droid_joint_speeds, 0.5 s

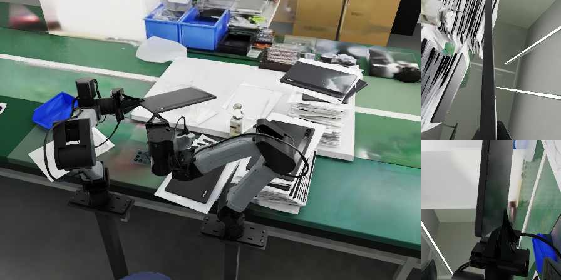R joints 99 61 31 28 74 91, 119 47 274, 90 43 -1, 0 -1 -100, 67. L joints 25 55 29 10 84 -89, 254 164 252, 51 -86 -3, 24 11 97, 5. Camera -739 -362 1007, 74 21 -64, 27 -96 0

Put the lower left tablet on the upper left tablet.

[-0.24, -0.05, 0.25, -0.76, -0.41, 0.39, 0.37, 0.00, -0.01, 0.00, -0.01, 0.00, 0.01, 1.00]
